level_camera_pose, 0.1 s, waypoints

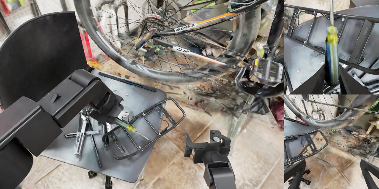R 244 735 309, -8 37 93, 100 -2 10, 100. L -49 717 355, 36 93 -2, -55 19 -82, 24. Camera 826, 4 84 54, 100 -5 0
R561684327492537593600498510100 L488679339536593498445519418024

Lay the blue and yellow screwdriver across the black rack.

R561684327492537593600498510099 L489680339530595493429518432000
